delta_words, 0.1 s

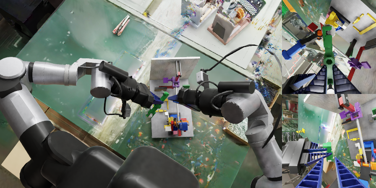R 122 839 222, -58 74 32, 74 65 -16, 29. L 79 888 227, 73 66 -16, -34 56 75, 14. Camera 1130, 0 96 28, 100 0 0

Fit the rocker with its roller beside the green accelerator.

R left 4 down 7 away 4 tipaway 0 close 1 L down 1 near 2 tipaway 0 close 14
